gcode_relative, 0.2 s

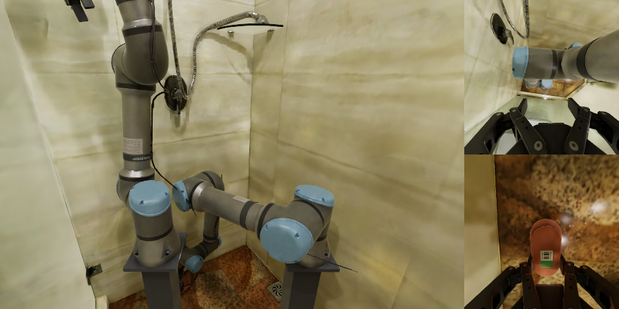R 254 296 27, -7 8 -99, -79 -62 0, 54. L 41 357 1245, 6 -28 -96, -74 -66 15, 87. Camera -564 5 1112, 94 -1 -35, 0 -100 1

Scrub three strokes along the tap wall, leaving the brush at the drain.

T1 G91 G1 X5.8 Y-10.1 Z-0.6 A-0.6 B-0.5 C0.0 S12.9
